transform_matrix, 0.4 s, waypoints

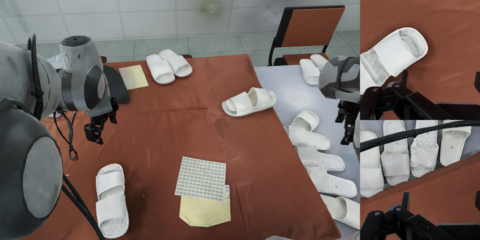R 423 -530 218, -3 -9 -100, -95 30 1, 87. L 504 215 194, 0 0 -100, 91 -41 0, 87. Camera -40 21 860, 66 -5 -75, -8 -100 0
right matrix: -0.295 -0.955 -0.035 0.423 -0.950 0.297 -0.093 -0.530 0.099 0.005 -0.995 0.218; gripper: 0.087
left matrix: 0.406 0.914 -0.003 0.504 0.914 -0.406 -0.001 0.215 -0.002 -0.002 -1.000 0.194; gripper: 0.087

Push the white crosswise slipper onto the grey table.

done
